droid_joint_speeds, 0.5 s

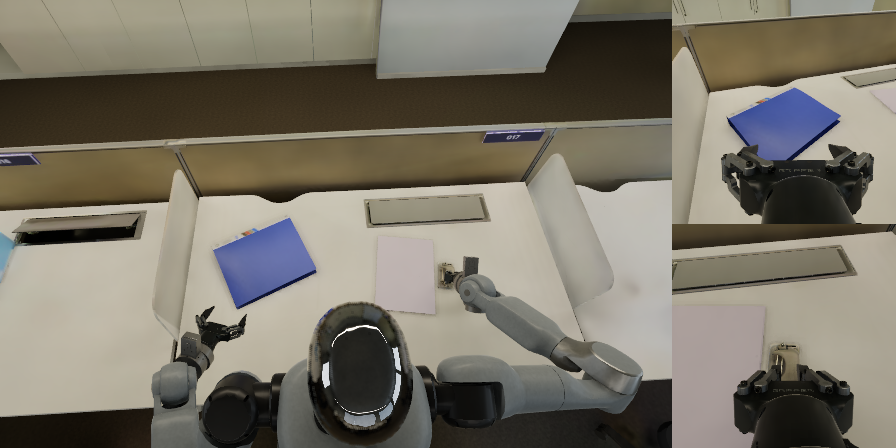R joints -52 15 -17 109 97 -21 38, 458 -403 54, 57 -8 -82, -14 -99 0, 22. L joints 128 -72 -75 -137 -29 30 32, 308 333 199, 80 -23 -55, -28 -96 -1, 102. Camera -108 33 1344, 52 -2 -85, -5 -100 0

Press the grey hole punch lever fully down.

[-0.04, 0.05, -0.03, -0.08, -0.09, 0.06, -0.07, 1.00, 0.00, 0.00, 0.00, 0.00, 0.00, 0.00, 0.00, 0.00]
